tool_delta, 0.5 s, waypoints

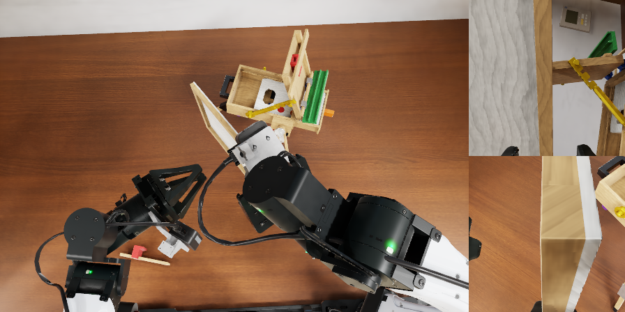R 27 552 193, -39 68 62, 82 -4 57, 8. L -63 618 209, 82 -7 57, 18 97 -15, 27. Camera 896, 0 93 37, 100 0 0

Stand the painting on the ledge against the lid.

R558523461496520510492 L490477506497503470501
